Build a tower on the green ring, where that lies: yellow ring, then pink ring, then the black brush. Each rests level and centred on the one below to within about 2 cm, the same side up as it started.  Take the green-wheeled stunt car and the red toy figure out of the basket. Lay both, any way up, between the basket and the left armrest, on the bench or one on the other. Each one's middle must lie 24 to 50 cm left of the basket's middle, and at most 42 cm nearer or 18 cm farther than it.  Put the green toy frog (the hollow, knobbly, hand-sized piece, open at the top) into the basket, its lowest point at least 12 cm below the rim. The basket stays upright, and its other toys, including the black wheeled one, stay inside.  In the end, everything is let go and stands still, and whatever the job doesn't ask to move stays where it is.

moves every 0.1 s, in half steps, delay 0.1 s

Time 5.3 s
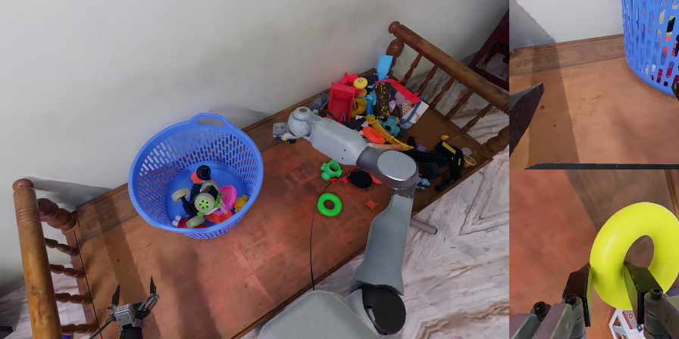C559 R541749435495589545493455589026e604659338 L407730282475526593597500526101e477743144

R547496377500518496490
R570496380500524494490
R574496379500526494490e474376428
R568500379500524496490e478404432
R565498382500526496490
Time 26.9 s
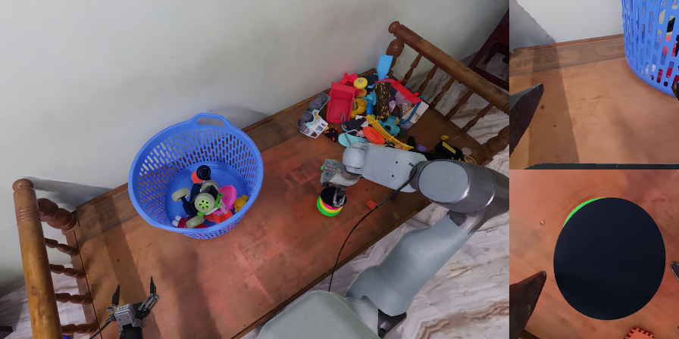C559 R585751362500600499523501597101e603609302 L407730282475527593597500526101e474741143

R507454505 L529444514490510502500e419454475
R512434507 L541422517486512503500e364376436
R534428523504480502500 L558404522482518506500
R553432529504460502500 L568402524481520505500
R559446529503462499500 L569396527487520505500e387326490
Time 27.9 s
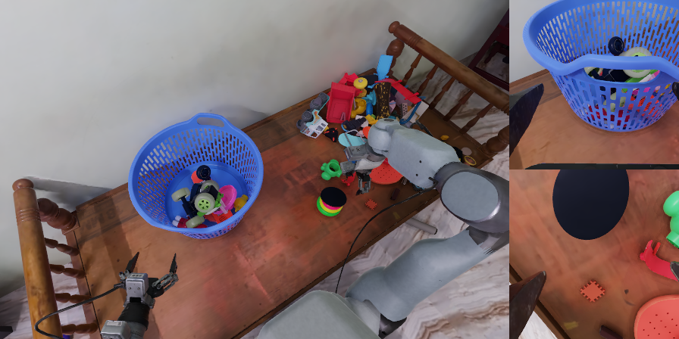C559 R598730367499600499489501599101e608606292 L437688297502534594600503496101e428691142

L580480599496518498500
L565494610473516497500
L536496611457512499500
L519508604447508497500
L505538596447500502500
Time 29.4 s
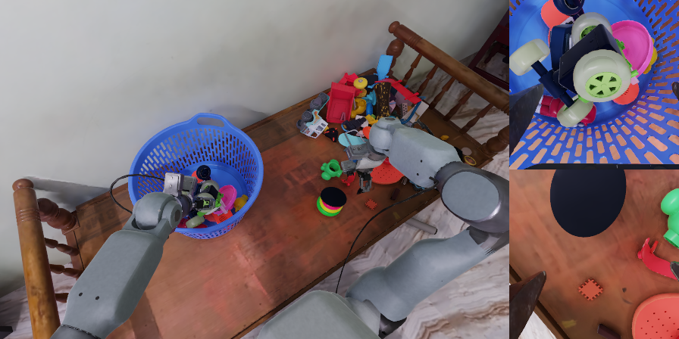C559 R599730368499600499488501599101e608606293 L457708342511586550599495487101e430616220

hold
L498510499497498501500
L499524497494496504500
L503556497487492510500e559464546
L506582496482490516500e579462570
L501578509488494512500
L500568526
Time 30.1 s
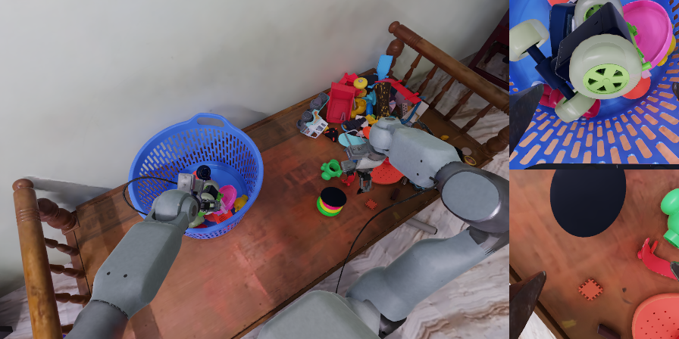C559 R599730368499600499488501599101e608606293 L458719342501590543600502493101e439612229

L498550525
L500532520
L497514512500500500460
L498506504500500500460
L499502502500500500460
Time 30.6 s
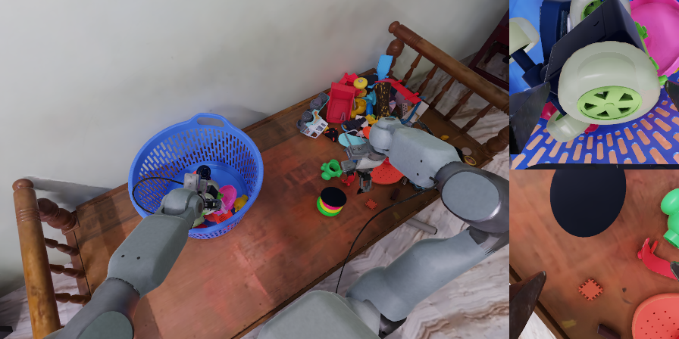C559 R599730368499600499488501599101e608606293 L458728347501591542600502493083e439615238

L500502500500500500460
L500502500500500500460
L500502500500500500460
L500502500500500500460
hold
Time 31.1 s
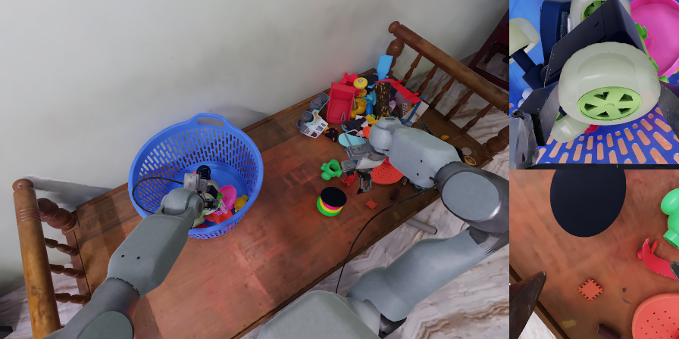C559 R599730368499600499488501599101e608606293 L457728347501591542600502494071e439615237

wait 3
L500488500501504503490
L500474500503506503490
L502434501507512505490
L503400503511520509490
L498372506516524513490
L494362500516526513490e526458427
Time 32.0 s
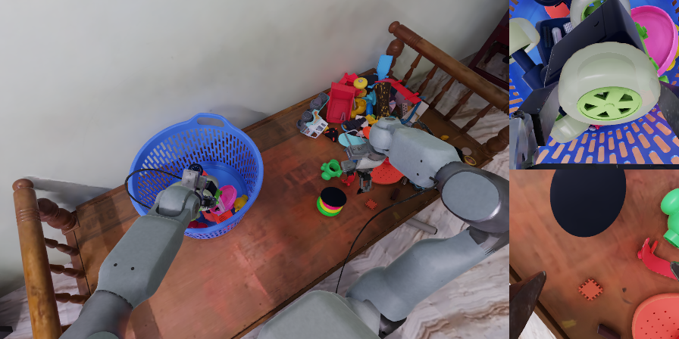C559 R599730368499600499488501599101e608606293 L457715346500589546598509482071e439612231

L488372497510536522490e543456440
L476388496505544535490
L472400495504546536490
L474400494504548532490
L473396493504548532490e552468463
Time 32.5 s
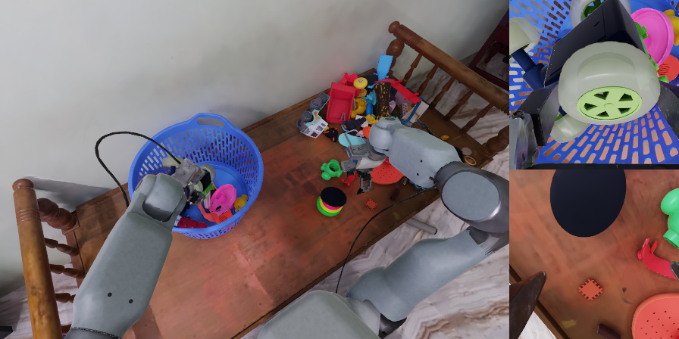C559 R599730368499600499488501599101e608606293 L452689344498587550578533447071e445605218

L469396491505546535490e559466464
L464406492505540535490
L470418494504534528490
L481440494503524519490
L487456499504514510490e491502485
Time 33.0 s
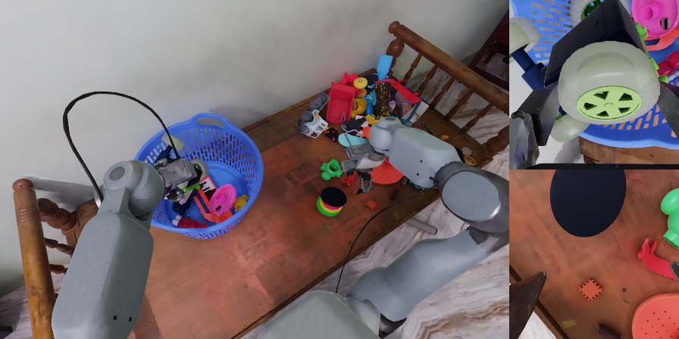C559 R599730368499600499488501599101e608606293 L446670341494585552540549423071e452600211

L494476500503506503490e488504493
L501486503
L504490502
L501490503
L501490503
L501490503
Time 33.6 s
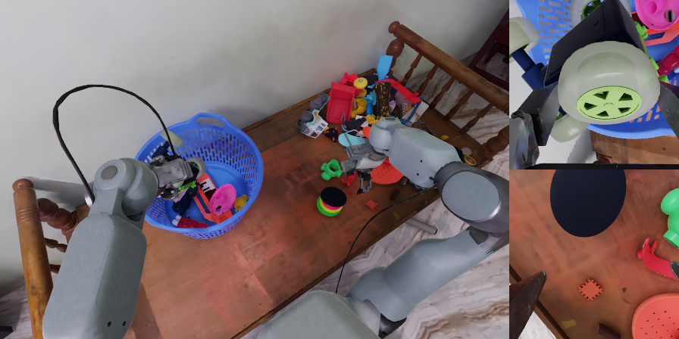C559 R599730368499600499488501599101e608606293 L445666341494585553535551422071e451601210

L502494501
L502494501
L500496500
hold
hold
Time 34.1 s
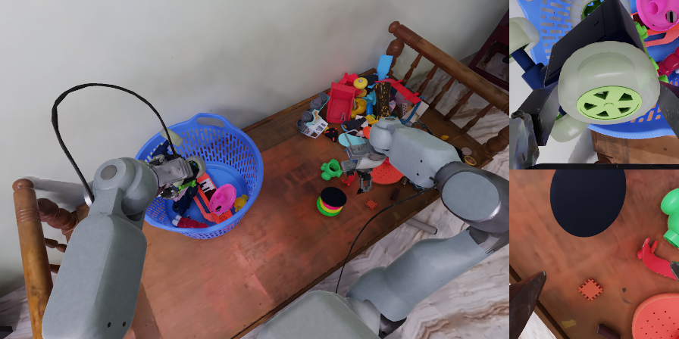C559 R599730368499600499488501599101e608606293 L445666341494584553535552422071e451601209

hold
L490500492
L484500482499500502490
L461504460496498505490
L444506442494498504490
L423506424494498504490e468518441
L414506414493498506490e463522433
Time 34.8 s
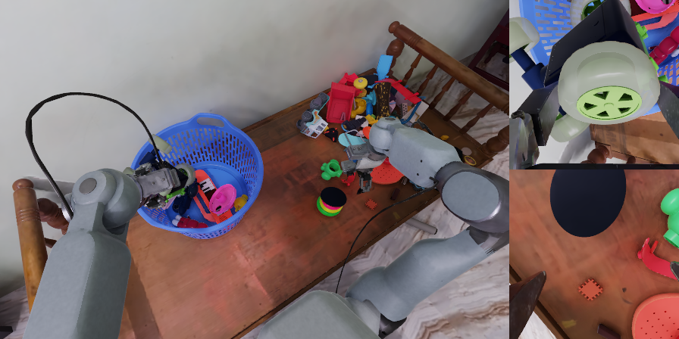C559 R599730368499600499488501599101e608606293 L435665332492585552535551421071e448602202

L413508412493498506490
L416508411493498506490
L415518412493498506490
L415528412493498506490
L423554416488498502490
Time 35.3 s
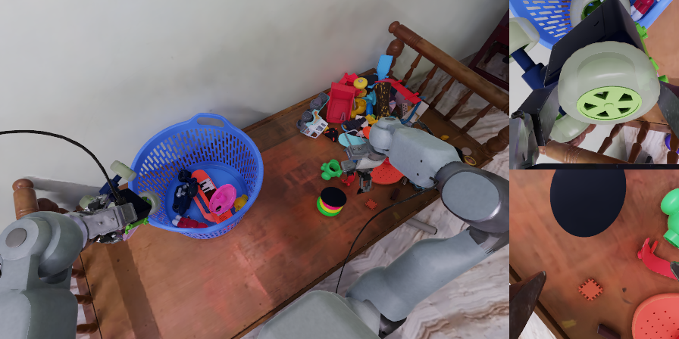C559 R599730368499600499488501599101e608606293 L412667309486587547533549419071e441608186

L430572423487498499490e466536462
L446596436481498488490e457534493
L461610449475500477490
L471622466473500476490
L478626475475498477490
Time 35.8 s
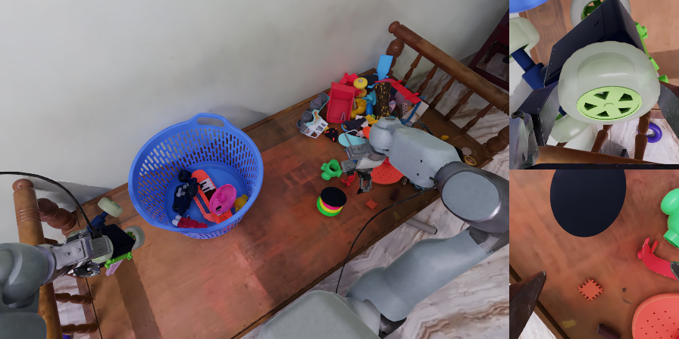C559 R599730368499600499488501599101e608606293 L398688293494594533537532413071e432616183

L491630481477500477490
L491630485479500478490
L495632487479500478490
L494632484477500477490
L495618487482500482490
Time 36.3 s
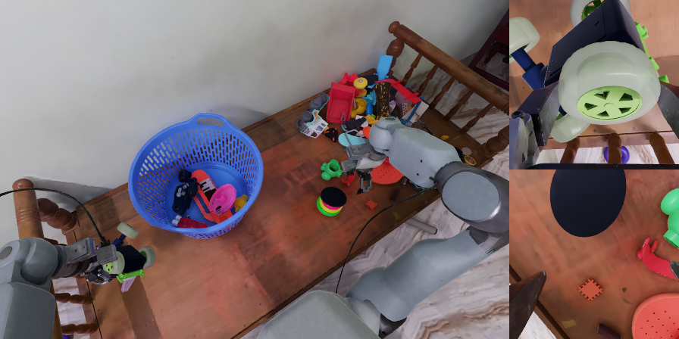C559 R599730368499600499488501599101e608606293 L395717289511598516541510409071e422622197

L495606491486498488490
L501576498492500492490
L503556497
L502538501
L503530497
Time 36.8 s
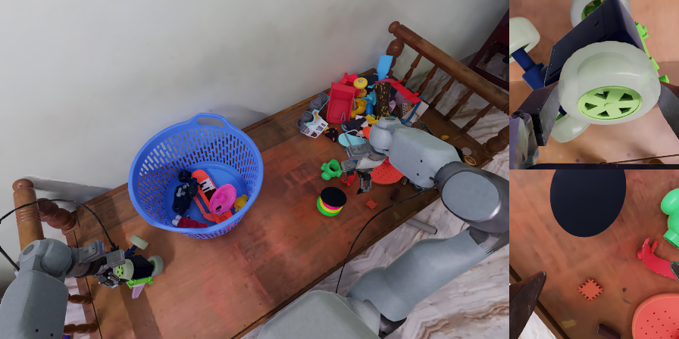C559 R599730368499600499488501599101e608606293 L394740288521597507542497409071e415630208

L504518495
L506510496e504494506
L505506498e506494507
L504504495
L504502495
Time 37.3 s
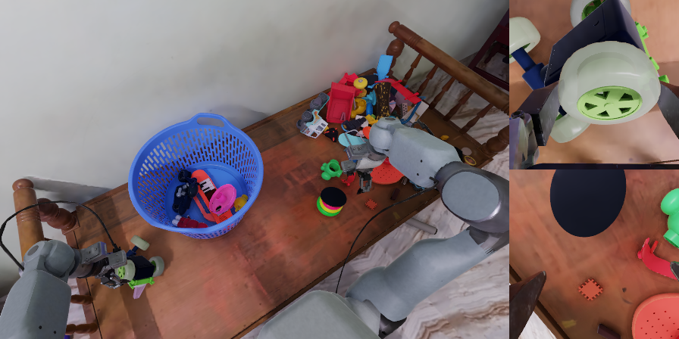C559 R599730368499600499488501599101e608606293 L394744288521598507542497409071e415631210

L503502497
L503502497
L503502497
hold
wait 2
L500500500500500500532
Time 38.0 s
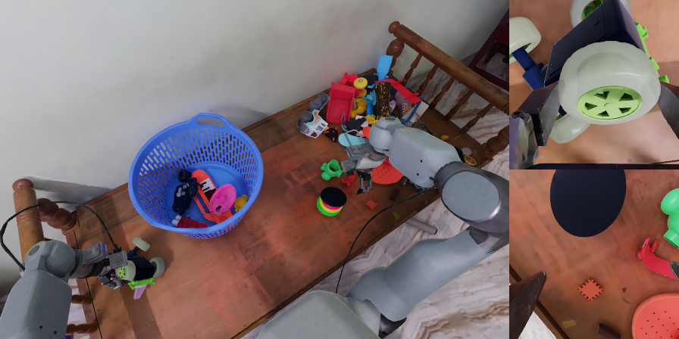C559 R599730368499600499488501599101e608606293 L394744287521597506541497409071e415631210

L500500500500500500532
L500500500500500500528
L500500500500500500511
hold
hold
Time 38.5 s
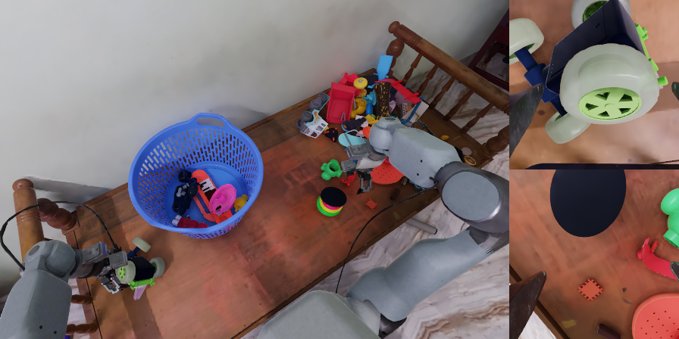C559 R599730368499600499488501599101e608606293 L394744287521597506541497409101e415631210

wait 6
L500488500501502503500
L500474500502504505500
L498442499504508510500
L498418499505512515500
L505392509510520524500
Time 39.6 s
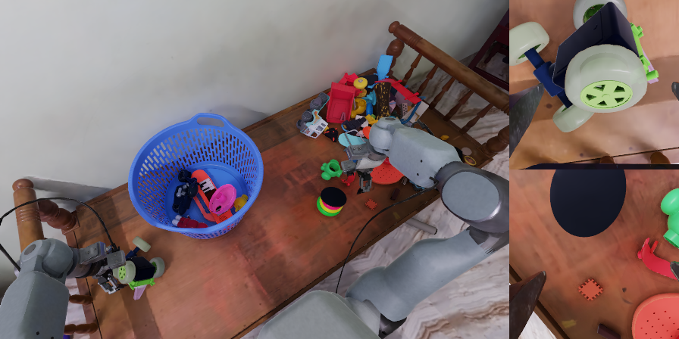C559 R599730368499600499488501599101e608606293 L394736287517598507537500407101e418627206

L514378512513526531500
L523372518515530537500
L527374522516534539500
L541384537515536541500
L552392552516536544500
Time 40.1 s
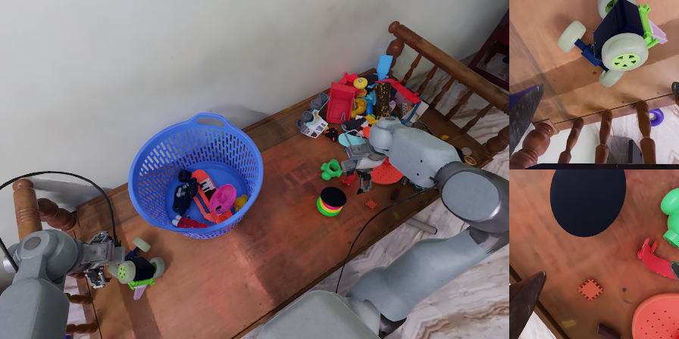C559 R599730368499600499488501599101e608606293 L397705292489598518510519402101e431614195

L568420572510532528493
L576444584502526512493
L574470598498522506486
L576484603497518501490
L578496604496516498487e509498597
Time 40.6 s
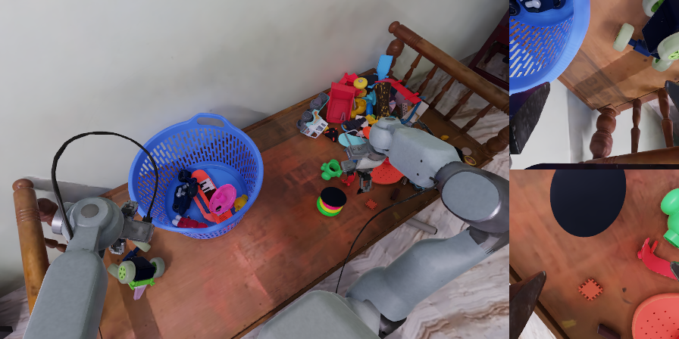C559 R599730368499600499488501599101e608606293 L415688312477594527481523405090e442605203

L575498605497516501491e508504599
L577508606497518501486
L578518604496518498490
L562556585490512498490
L546588567486508498494e494546608
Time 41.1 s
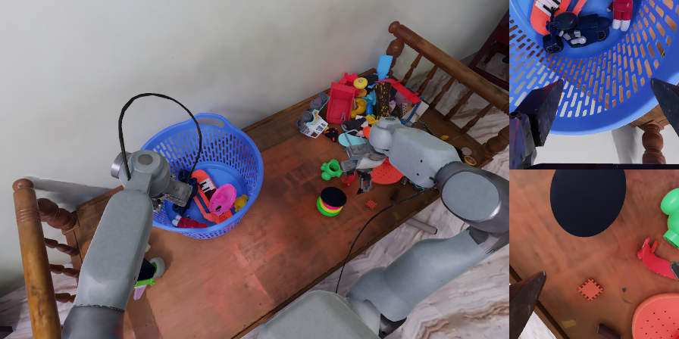C559 R599730368499600499488501599101e608606293 L435691338481595526467519408072e446607228

L523616533481502499500e476556589
L508628512481498499500
L501632498483498499500
L498632495483498499500e470566561
L495618491483498499500e464570554
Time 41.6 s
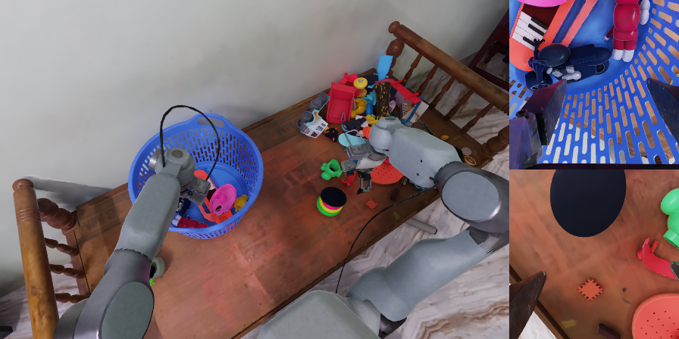C559 R599730368499600499488501599101e608606293 L440721344482598512465505406067e444618249

L502606496486500498500
L497568501492500499500
L498544499496498500500e482536518
L495518502e482524506
L504508502
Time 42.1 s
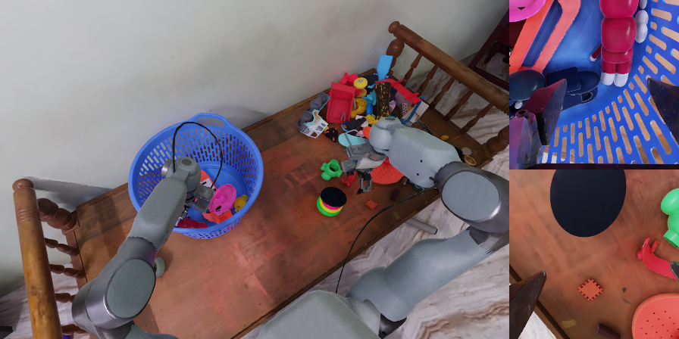C559 R599730368499600499488501599101e608606293 L439740342482598502466496406067e439630258

hold
hold
hold
hold
hold
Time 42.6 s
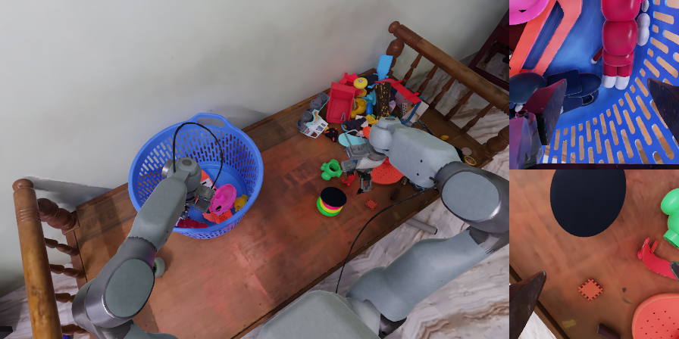C559 R599730368499600499488501599101e608606293 L440740342482598502466496406067e439632260

hold
L496510498495500502500
L493522497491498505500
L488550493481494514500
L479572489472492521500
L479586489479494515500e516578561
L472584490488496508500e492574536
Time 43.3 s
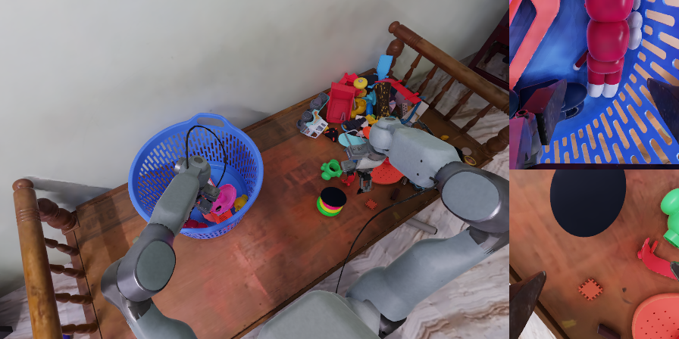C559 R599730368499600499488501599101e608606293 L436752340472595487471479407067e444640269

L480568490493498501500
L486552492
L489536495
L490528494
L495516496500500500460e484518498
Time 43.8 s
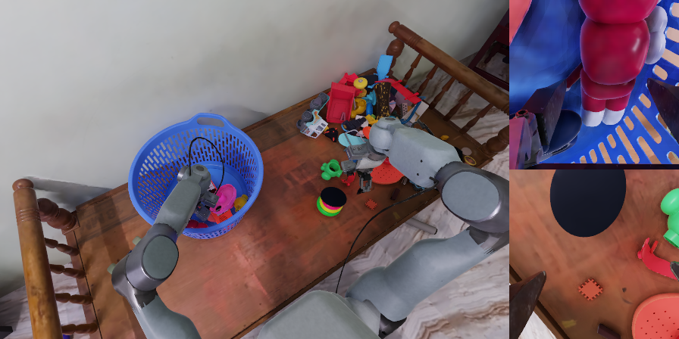C559 R599730368499600499488501599101e608606293 L432766338470594482473474407067e442651274

L499506497500500500460e486512496
L507504499501500498460
L504502500500500500460
L504502500500500500460
L504502500500500500460
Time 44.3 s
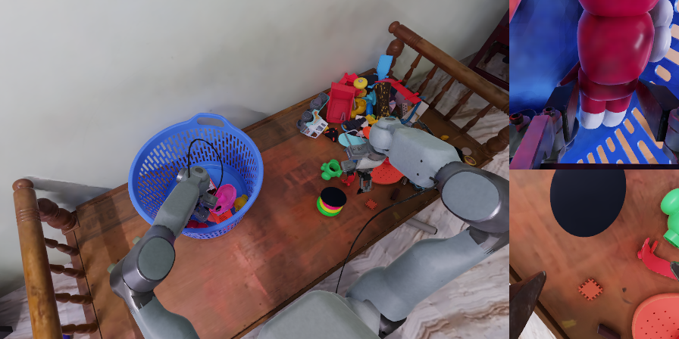C559 R599730368499600499488501599101e608606293 L431767338469594483473474407046e441652273

L504502500
L504502500
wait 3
L502490501
L502476501
L501440507
L499410513503500499490
L503384525514500493490e484444461
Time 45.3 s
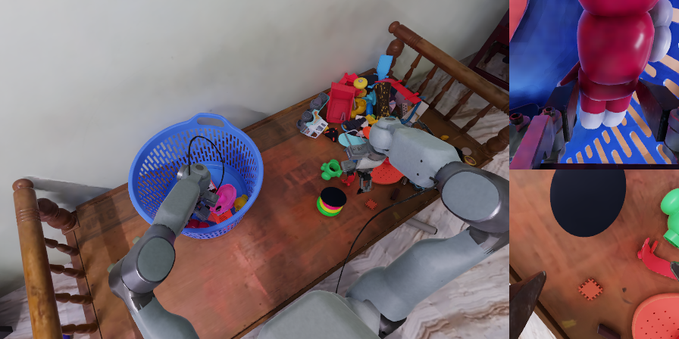C559 R599730368499600499488501599101e608606293 L433760338470594482473473408046e441649271

L505372530521500487490
L506364526524500489490
L506364522525500493490
L503364514524500499490
L499364508524498504490
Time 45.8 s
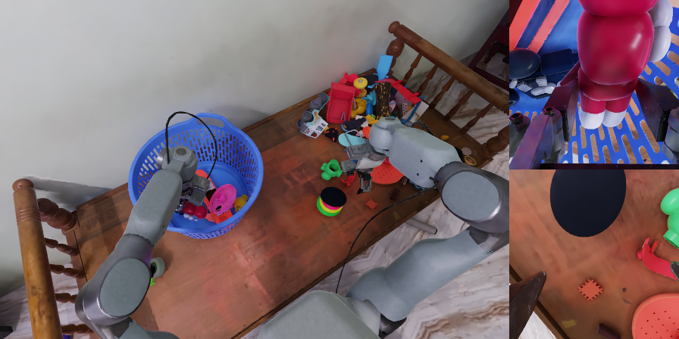C559 R599730368499600499488501599101e608606293 L435729344479598499471493405046e437633258

L500364506524496504490
L498364506527496503490e516430431
L493364491529496503490e514428410
L483366473529496508490
L476398433520492504490
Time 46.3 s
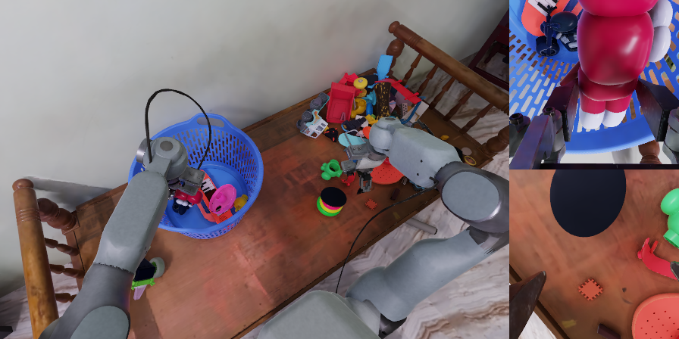C559 R599730368499600499488501599101e608606293 L435696344476595521474515405046e438617239

L474426402510488502490
L470464381504486502490e497468377
L470488375502488501490e502476375
L465500371502488501490
L466500373502488501490
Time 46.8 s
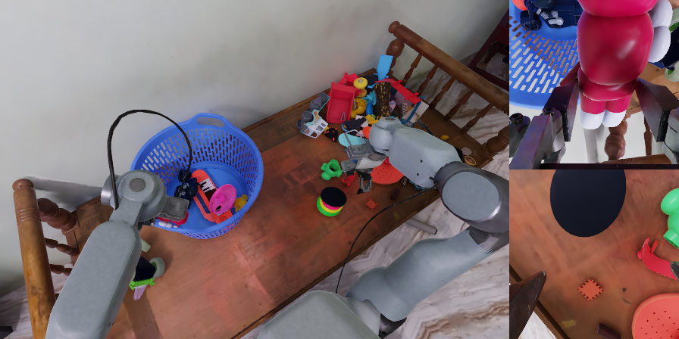C559 R599730368499600499488501599101e608606293 L429684318474593526484522404046e436610209

L469502372500488500490e504508376
L469504372500488500490e515512376
L467518376502486501490
L470534379502486501490
L479562389492488499490e512526418
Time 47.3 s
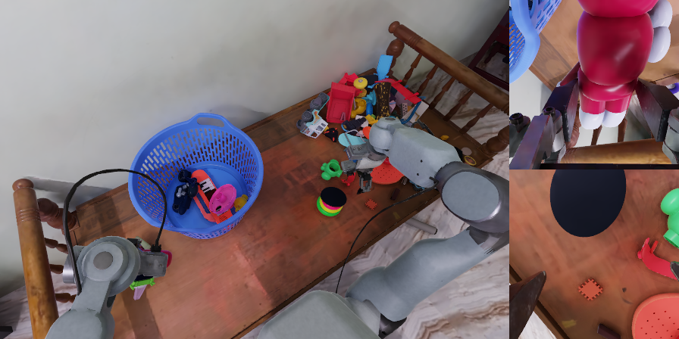C559 R599730368499600499488501599101e608606293 L422686289472593524494523403046e434614181

L485578401484488498490e526502453
L486598418476488496490
L491610438471490497490
L498620454469492496490e500466572
L502624464472492495490e496466594
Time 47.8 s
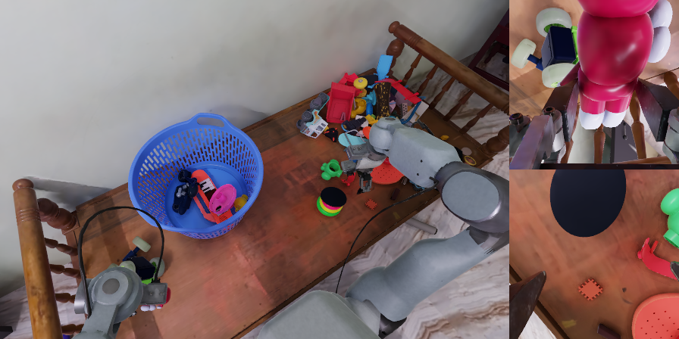C559 R599730368499600499488501599101e608606293 L419711265473596504505506400046e435616176

L499626465472490495490
L503626467472492495490
L502626470472492495490
L501624472472492495490
L498614484482494497490
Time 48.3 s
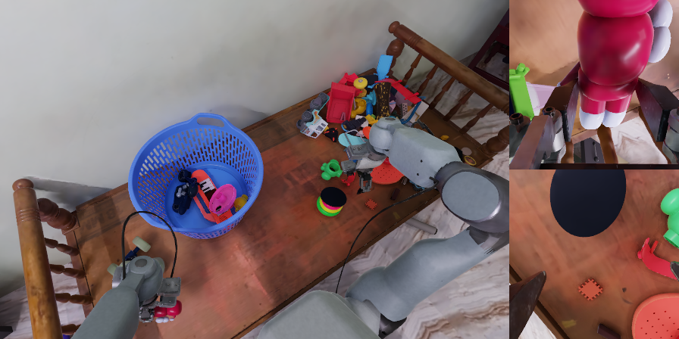C559 R599730368499600499488501599101e608606293 L420744257478595478513481403046e429615202

L497604492490496498490
L495576496
L496552500
L494534504
L492526503
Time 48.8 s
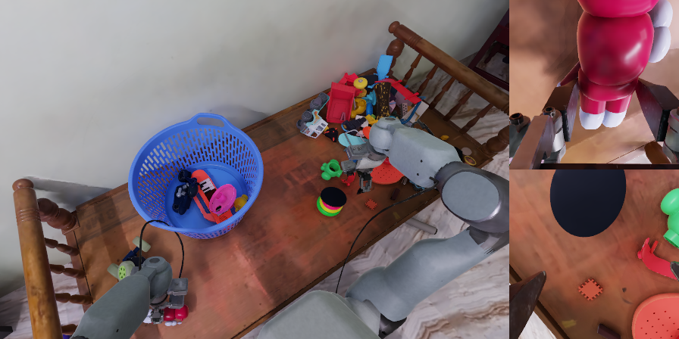C559 R599730368499600499488501599101e608606293 L421764254481594471515474405046e422624220

L491512505
L493502506
L493498506
L493498506
L493498506
L493498506
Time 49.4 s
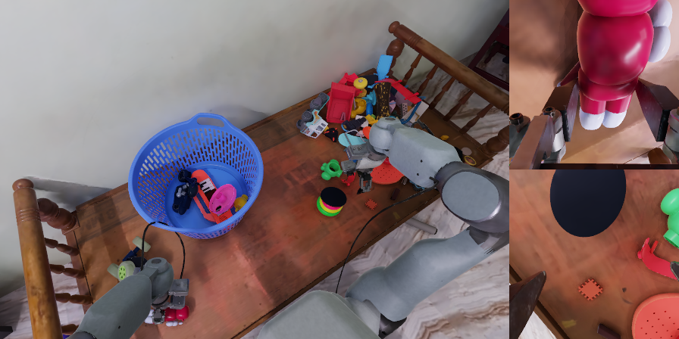C559 R599730368499600499488501599101e608606293 L421768254481594471515473405046e421626222

L494498504
L497498503
hold
hold
hold
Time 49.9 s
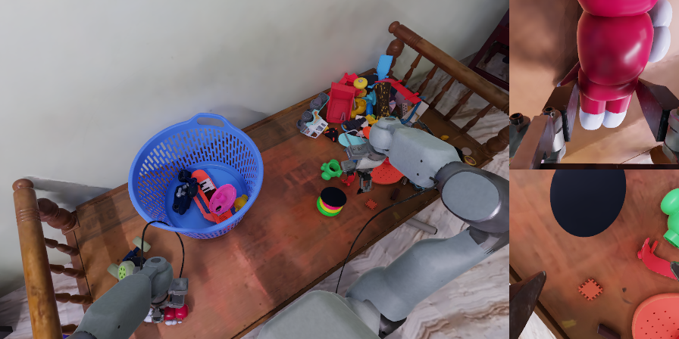C559 R599730368499600499488501599101e608606293 L420768255480594471515474405046e421626222

L498500499500500500531
L500500500500500500531
L500500500500500500527
L501500498500500500510
hold
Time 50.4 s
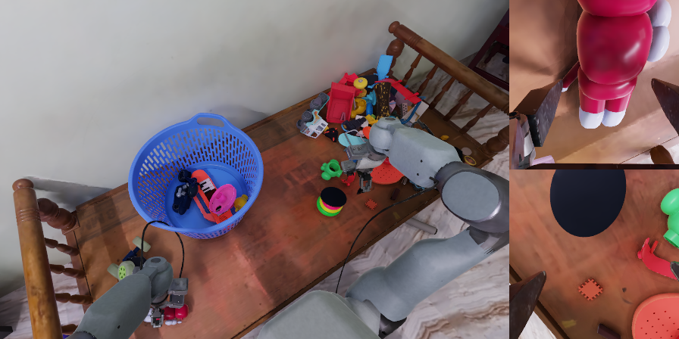C559 R599730368499600499488501599101e608606293 L420768255480594471515474405075e421626222

hold
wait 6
R497504512 L499490502
R496510524 L499478502
R489522556500496500500 L500452500
R483530582500492500500 L503430497
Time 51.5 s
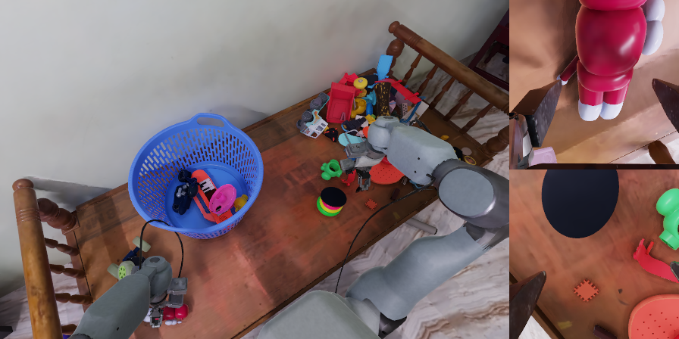C559 R599731370499600499488501599101e608607295 L419765255480594471515474405075e421625221

R479540606501490498500 L507408494
R478546621501488498500 L511394485
R480550611502492501500e483574593 L512404481
R485548598e485572578 L512420481
R490534565 L511448485
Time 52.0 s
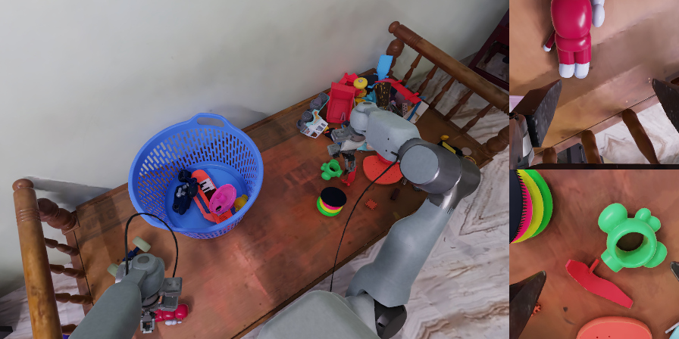C559 R593741395499600499480501598101e603621318 L421743252480594471515474405075e429614205

R493520543 L508468492
R496508520 L505486493e522482494
R498504506 L503496497e518486503
hold
hold
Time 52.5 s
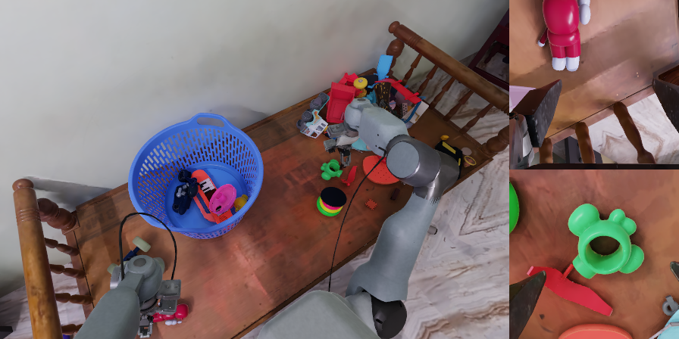C559 R592746404499600500480500598101e600628325 L423735250480594472515474405075e435610199

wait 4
R502514501500496500500
R504526502500494500500
R508556501499490497490
R507576503499486497490
R507574499498490499493
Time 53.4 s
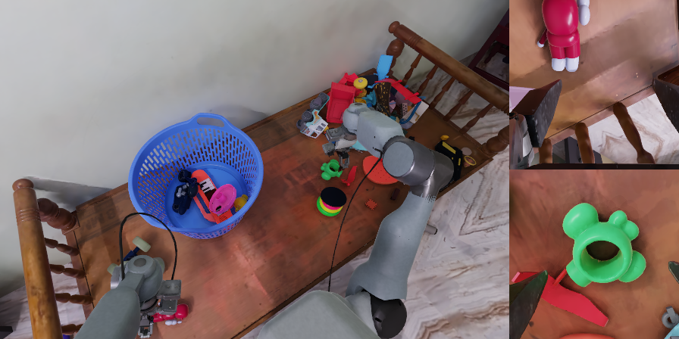C559 R592754405499600500474500597096e600632328 L423735250480594471515474405075e435610199

R504560500
R502542501
R503532499e508520508
R502516501501500498460e509512504
R501506503500500500460
